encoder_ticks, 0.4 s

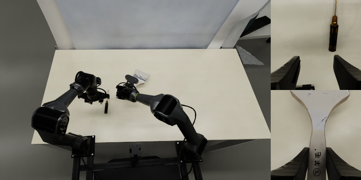R joints 54 128 -90 -36 55 103, 332 38 56, 48 -18 -86, -40 -92 -3, 23. L joints -15 87 -51 -1 63 -14, 226 233 113, -5 0 -100, 4 -100 -1, 50. Camera -119 13 953, 46 0 -89, 4 -100 2
2666,3506,1019,1635,2669,3224,23,1874,3040,1468,2040,2759,1885,50

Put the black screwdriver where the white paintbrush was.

2626,3356,1082,1709,2688,3164,0,1874,3063,1456,2033,2768,1890,50
